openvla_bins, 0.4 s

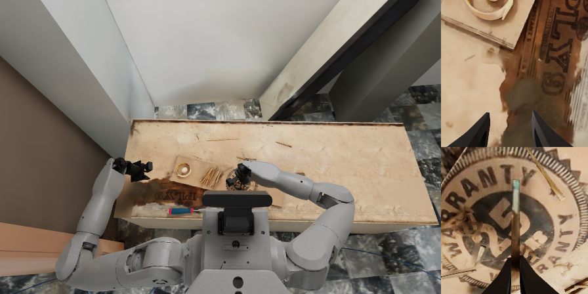R 129 187 1367, 1 41 91, -49 -80 36, 8. L -401 155 1298, 43 33 84, 15 89 -43, 39. Camera 1378, -1 -43 -90

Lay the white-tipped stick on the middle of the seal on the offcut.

133 134 145 128 130 129 0 128 128 128 128 128 128 116
